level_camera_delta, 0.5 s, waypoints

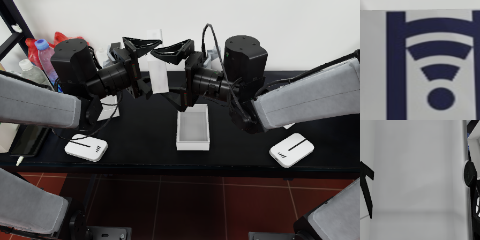R -56 312 406, -91 4 42, 2 100 -5, 97. L -65 314 451, 82 2 57, -1 -100 6, 86. Camera 519, -3 76 65, 100 4 0

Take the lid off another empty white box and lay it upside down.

R492500492499497500501 L499500499500500501494
